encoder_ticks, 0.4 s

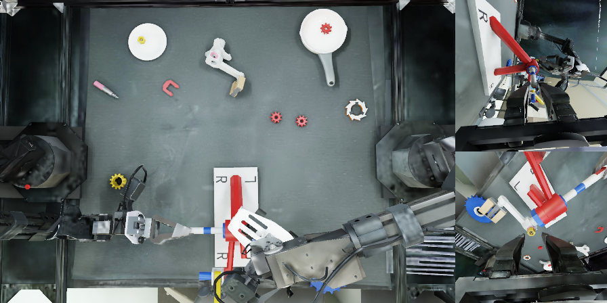R joints 20 13 -8 -1 86 -32, -136 -77 182, 4 -2 -100, 61 79 0, 37. L joints -43 13 59 -46 -79 -93, -152 92 145, 1 -100 0, 27 1 96, 14. Camera -21 -3 832, 6 1 -100, 0 -100 -1
2270,2194,1953,2033,3031,1683,37,1554,2191,2721,1521,1152,993,14

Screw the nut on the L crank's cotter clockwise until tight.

2282,2177,1971,2031,3016,1026,38,1554,2191,2721,1521,1152,993,9
